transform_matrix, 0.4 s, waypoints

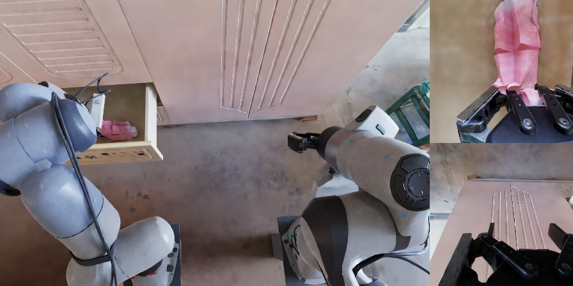R 247 -202 805, 50 1 -86, -1 100 0, 88. L 469 498 365, -3 -16 -99, -100 3 3, 30. Camera 31 47 1445, 31 -1 -95, -7 -100 -1
right matrix: -0.864 -0.011 0.503 0.247 -0.007 1.000 0.010 -0.202 -0.503 0.005 -0.864 0.805; gripper: 0.088
left matrix: -0.021 -0.999 -0.031 0.469 -0.986 0.025 -0.164 0.498 0.165 0.027 -0.986 0.365; gripper: 0.030

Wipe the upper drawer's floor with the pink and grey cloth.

left matrix: 0.011 -1.000 -0.001 0.467 -0.990 -0.011 -0.139 0.448 0.139 0.003 -0.990 0.376; gripper: 0.000
